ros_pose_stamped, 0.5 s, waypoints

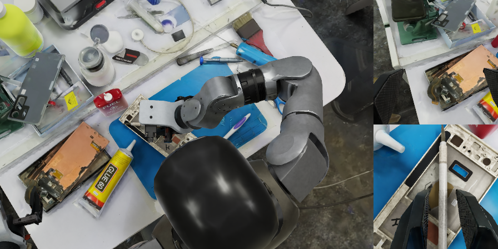R 226 -7 21, 33 47 -82, 82 -58 -1, 25. L 233 285 174, 76 -29 -59, -34 -94 2, 82. Camera 36 41 1007, 15 -10 -98, -55 -83 0
right_pose: {position: {x: 0.2265, y: -0.0071, z: 0.0213}, orientation: {x: -0.848, y: -0.437, z: -0.266, w: 0.141}}
right_gripper: {position: 0.0250}
left_pose: {position: {x: 0.2326, y: 0.2852, z: 0.1736}, orientation: {x: 0.879, y: -0.146, z: 0.445, w: 0.088}}
left_gripper: {position: 0.0822}

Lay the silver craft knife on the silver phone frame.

right_pose: {position: {x: 0.2230, y: -0.0097, z: 0.0427}, orientation: {x: -0.846, y: -0.439, z: -0.266, w: 0.142}}
right_gripper: {position: 0.0653}
left_pose: {position: {x: 0.2326, y: 0.2854, z: 0.1737}, orientation: {x: 0.879, y: -0.146, z: 0.445, w: 0.087}}
